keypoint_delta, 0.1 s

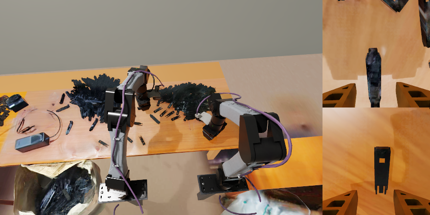R 238 807 360, 1 100 -5, 76 3 66, 34. L -111 801 536, 0 100 -2, 35 -2 -94, 38. Camera 826, -1 84 54, 100 2 0

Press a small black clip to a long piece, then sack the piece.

R500502505502502514496499507 L498507499500501507503499498
